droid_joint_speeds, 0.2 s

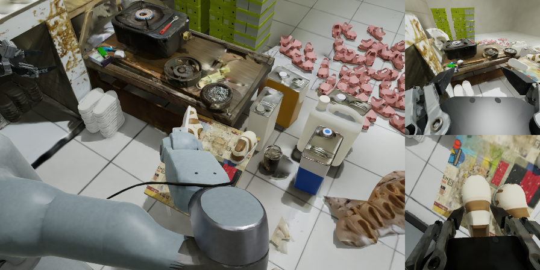R joints 43 24 -105 117 98 -41 14, 391 -237 52, 21 17 -96, 62 -79 0, 62. L joints 99 -63 -73 -135 -37 36 26, 418 335 276, 93 -24 -28, -26 -97 -2, 101. Camera 5 -572 927, 52 35 -78, 56 -83 0

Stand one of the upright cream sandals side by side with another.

[0.22, 0.04, -0.34, -0.02, -0.16, 0.12, -0.22, 0.60, 0.00, 0.00, 0.00, 0.00, 0.00, 0.00, 0.00, 0.00]
